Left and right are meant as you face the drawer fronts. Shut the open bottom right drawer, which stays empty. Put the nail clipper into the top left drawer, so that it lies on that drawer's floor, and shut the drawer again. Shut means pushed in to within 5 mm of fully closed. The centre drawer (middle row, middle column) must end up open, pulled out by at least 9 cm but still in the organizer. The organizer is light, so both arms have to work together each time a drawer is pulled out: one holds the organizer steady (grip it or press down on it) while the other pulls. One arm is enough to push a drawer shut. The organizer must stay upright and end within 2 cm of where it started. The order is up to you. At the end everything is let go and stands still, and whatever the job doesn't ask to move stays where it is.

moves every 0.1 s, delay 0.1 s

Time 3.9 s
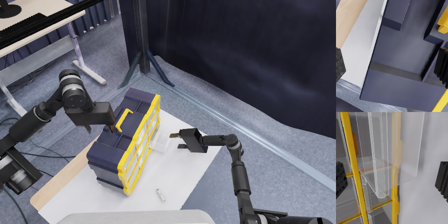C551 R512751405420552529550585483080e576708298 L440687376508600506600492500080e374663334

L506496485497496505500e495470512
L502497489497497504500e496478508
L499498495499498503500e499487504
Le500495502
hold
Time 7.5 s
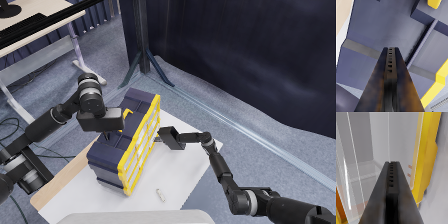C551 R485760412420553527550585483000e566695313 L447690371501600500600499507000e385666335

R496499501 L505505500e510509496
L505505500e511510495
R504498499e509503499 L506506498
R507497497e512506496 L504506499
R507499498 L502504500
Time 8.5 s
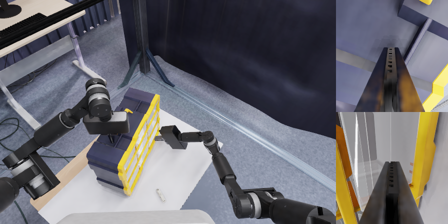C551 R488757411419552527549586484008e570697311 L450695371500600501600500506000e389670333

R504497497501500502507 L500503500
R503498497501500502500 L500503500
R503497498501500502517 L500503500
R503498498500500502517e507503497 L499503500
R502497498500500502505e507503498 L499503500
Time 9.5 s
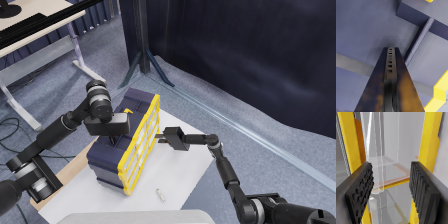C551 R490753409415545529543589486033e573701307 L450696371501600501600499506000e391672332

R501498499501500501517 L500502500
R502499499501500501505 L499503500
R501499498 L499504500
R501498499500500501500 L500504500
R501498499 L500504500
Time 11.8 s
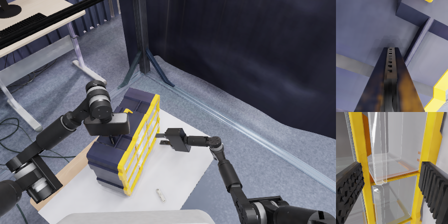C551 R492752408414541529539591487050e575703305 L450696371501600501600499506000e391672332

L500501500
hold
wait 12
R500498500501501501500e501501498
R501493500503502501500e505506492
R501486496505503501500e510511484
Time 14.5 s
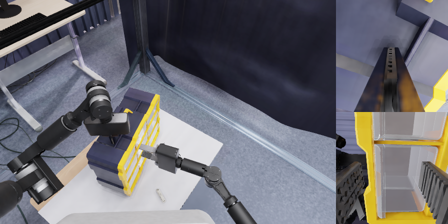C551 R476704364406503534503600501050e596717273 L450696371501600501600499506000e391673331

R497492486e504501494
R499499497
hold
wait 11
R496500501
R491500502
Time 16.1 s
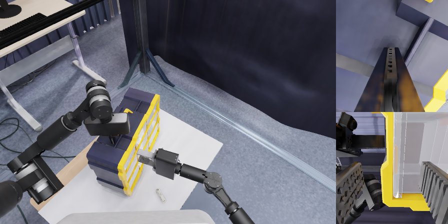C551 R475701358405500532500600500050e598717270 L450696371501600501600499506000e391673331

R489500503
R489499503
R489499503
R488499503500501500500
R488499504
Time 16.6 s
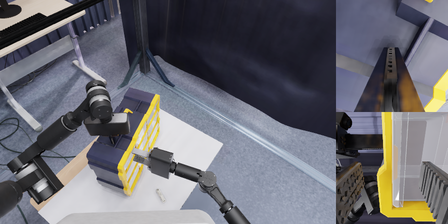C551 R470701359406500533499600500050e594717271 L450696371501600501600499506000e391673331

R487499504
R492494503
R497490501
R500489500
R500490500
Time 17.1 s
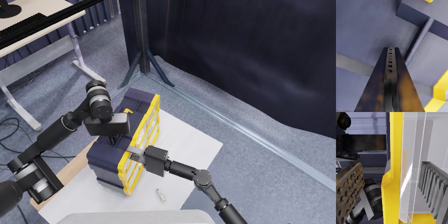C551 R466698360406500533499600499050e591717273 L450696371501600501600499506000e391673331

R502494499
R504498499
R508499497
R511499495
R512499495
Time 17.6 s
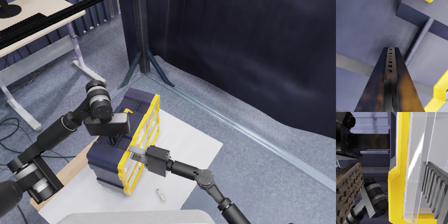C551 R469698359406500533500600500051e594717273 L450696371501600501600499506000e391673331

R512499495
R512500496
R512500496
R512499495
R513499495
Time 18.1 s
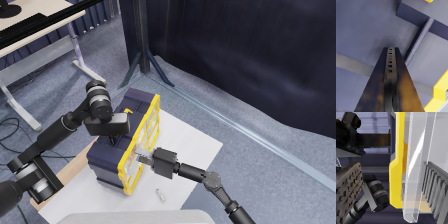C551 R475697357406500533500600500051e600717270 L450696371501600501600499506000e391673331

R513500495
R512500495
R512499495
R512499495e517498498
R512500496e517498499
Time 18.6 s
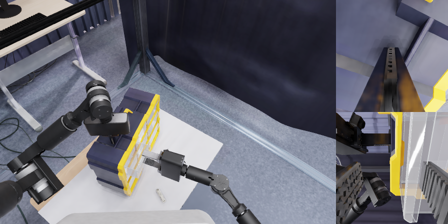C551 R481697355406500533500600500051e605717268 L450696371501600501600499506000e391673331

R512500495
R513500495
R513500494
R512500495
R512500495
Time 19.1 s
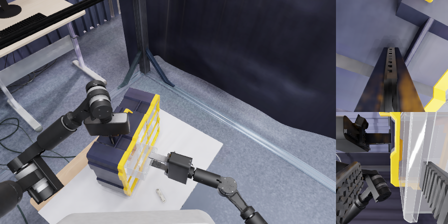C551 R487697352406500533500600500051e613716266 L450696371501600501600499506000e391673331

R512499495
R512500495e516496498
R507503497e512497499
R502507499
R500507500
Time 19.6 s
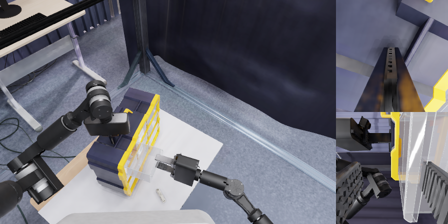C551 R492697351406500533500600500051e618715264 L450696371501600501600499506000e391673331

R500508500
R504505499
R507501497
R507501497
R507500497
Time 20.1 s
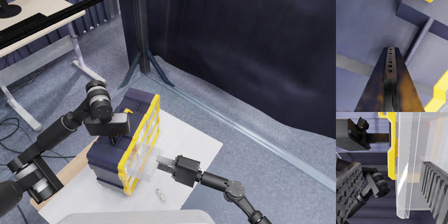C551 R494700350406500533499600500050e619715263 L450696371501600501600499506000e391673331

R506499498e511497501
R506499498e512496502
R505500497
R506497497
R508494497
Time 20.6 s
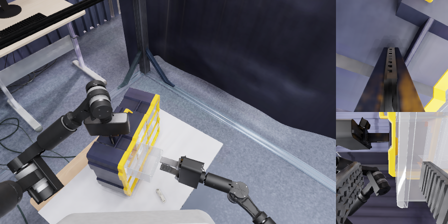C551 R497699349406500533500600500050e623714262 L450696371501600501600499506000e391673331

R509492497
R508492498
R504495499
Re506497503
Re505498503
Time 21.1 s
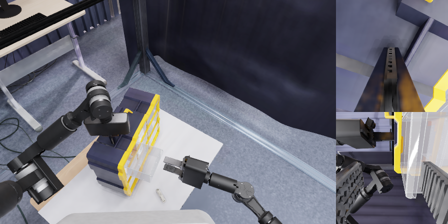C551 R500696348406500533499600500050e627713263 L450696371501600501600499506000e391673331

hold
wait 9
L499496500
L499490501
L496489502
L494490503
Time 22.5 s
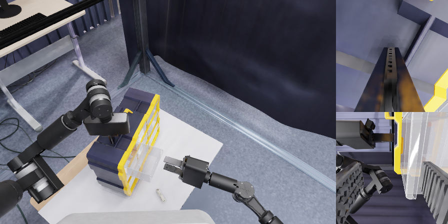C551 R500696348406500533500600500050e628712263 L450695370500600500600500506000e391672332

L491491504
L490492504
L490492504
L490492504
L493495503
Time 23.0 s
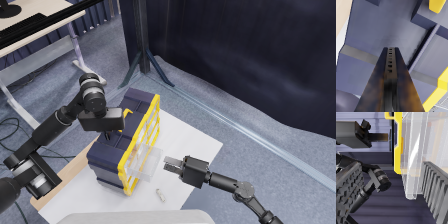C551 R500696348406500533500600500050e628712264 L445690372500600500600500506000e389670333

L497499502
hold
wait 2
R499521495500497494500e504498502
R501567484499489481500e511494510
R510602477497485471500e517491515
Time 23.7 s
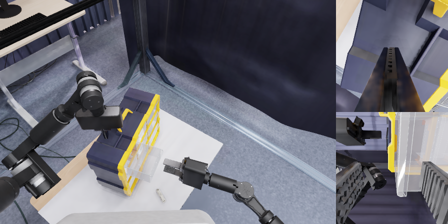C551 R500703346405507529507600500050e629712264 L445690372500600500600500506000e389669333

R517585483497489475500e515492513
R511536494499495489500e507496506
R503506500
hold
hold
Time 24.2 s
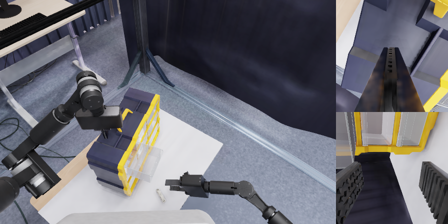C551 R504730340407533516534594501050e633709269 L444690373500600500600500506000e389669333

hold
R498501499500499500500e499500502
R492506494500497497500e495501506
R484512487500493494500e490502511
R476516481501490492500e485502517
R473520479502488489500e482502523
R472524476503486486500e478501527
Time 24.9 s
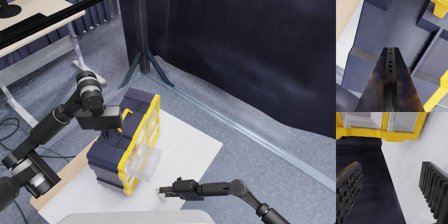C551 R496738332411545503546589509050e627710276 L444690373500600500600500506000e389669333

R474528478505486484500e475500530
R478530480506485482500e473498533
R484531485508485479500e471495536
R491531493510487477500e470492537
R497528502512489476500e470490538
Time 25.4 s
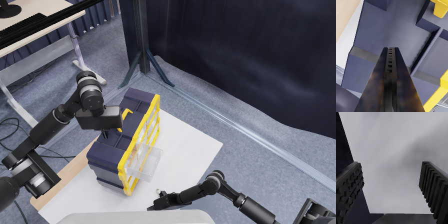C551 R488757322436576491570563534050e613708292 L444690373500600500600500506000e389669333

R503524512514490476500e470487537
R507517521516492477500e471486535
R511510528517494479500e474484531
R511504531517496481500e476484528
R510498533516497484500e479485524
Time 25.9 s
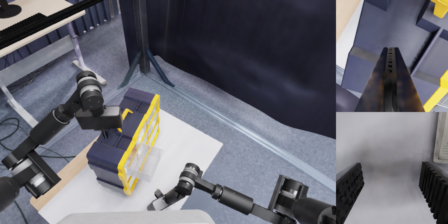C551 R494767333473595512582516555050e600701307 L444690373500600500600500506000e389669333

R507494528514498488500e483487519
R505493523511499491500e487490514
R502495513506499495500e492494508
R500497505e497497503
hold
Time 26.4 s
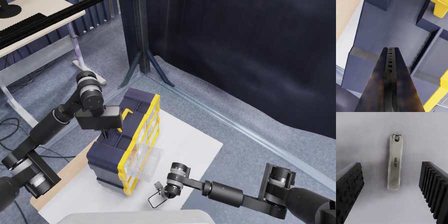C551 R497765343486595528582495558050e593697314 L444690373500600500600500506000e389669333

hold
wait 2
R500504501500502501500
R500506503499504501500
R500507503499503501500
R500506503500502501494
